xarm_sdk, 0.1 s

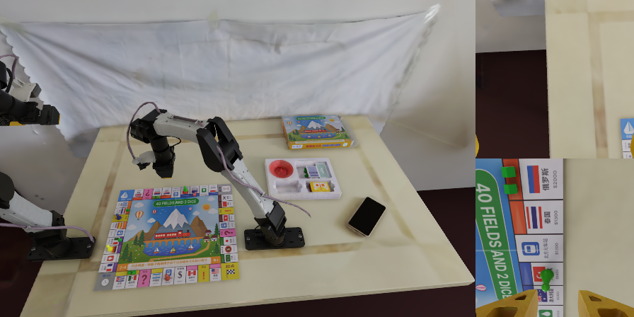R 244 21 97, -1 -2 -100, 100 2 -1, 23. L 275 390 328, 52 0 -85, -1 -100 0, 94. Camera -437 -198 863, 70 -4 -72, -5 -100 1
right.set_servo_cartesian([243.5, 20.7, 96.6, -179.5, 1.0, 91.0])
right.set_gripper_position(208)
left.set_servo_cartesian([275.2, 390.4, 327.8, -179.7, -31.4, -0.7])
left.set_gripper_position(850)

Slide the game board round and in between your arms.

right.set_servo_cartesian([245.7, 24.4, 136.1, -180.7, -0.9, 91.0])
right.set_gripper_position(214)
left.set_servo_cartesian([275.3, 390.5, 327.9, -179.7, -31.4, -0.8])
